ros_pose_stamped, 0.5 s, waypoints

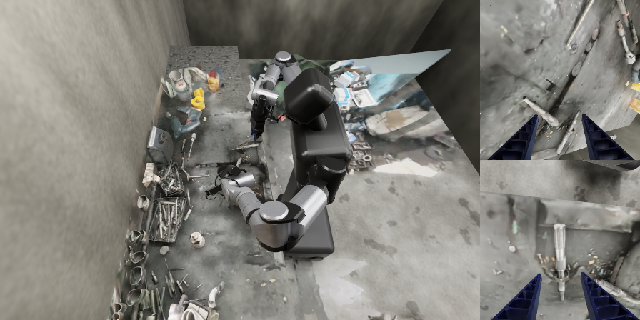R 235 -227 98, 6 2 -100, -25 97 0, 45. L 385 35 114, 30 -57 -77, 56 -55 62, 51. Camera 292 610 1080, 1 -57 -82, -100 -3 0
right_pose: {position: {x: 0.2349, y: -0.2272, z: 0.0978}, orientation: {x: -0.124, y: 0.992, z: 0.005, w: 0.031}}
right_gripper: {position: 0.0453}
left_pose: {position: {x: 0.3846, y: 0.0348, z: 0.1142}, orientation: {x: 0.880, y: 0.332, z: 0.041, w: 0.338}}
left_gripper: {position: 0.0511}

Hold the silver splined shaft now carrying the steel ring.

finished: true
